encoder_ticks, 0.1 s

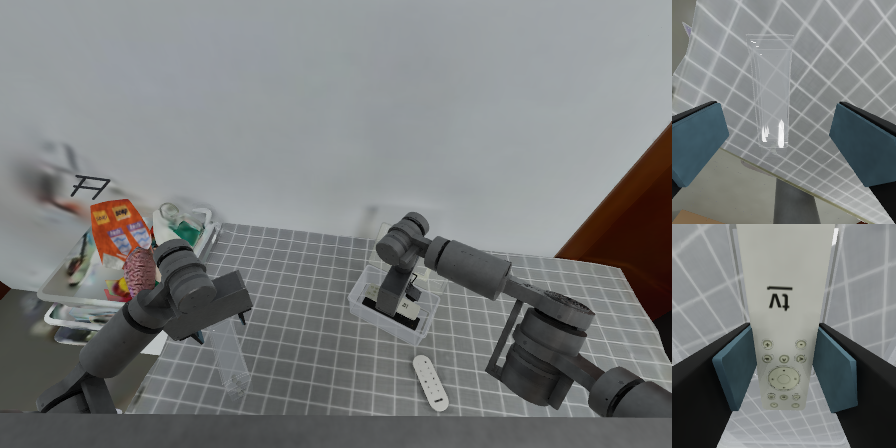R joints 149 -107 17 32 52 -78 -12, 462 -144 70, 1 0 -100, -87 49 0, 40. L joints -105 -96 140 -107 -4 121 -80, 363 244 132, 6 4 -100, 47 -88 0, 82. Torso joints 67. Base. Camera 73 -2 790, 66 0 -75, 1 -100 0
3739,825,2245,2413,2635,1162,1914,40,852,953,3640,833,2003,3421,1135,82,67,0,0,2048

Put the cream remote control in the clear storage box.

3741,822,2187,2377,2691,1204,1904,29,852,953,3640,833,2003,3421,1135,81,67,0,0,2048
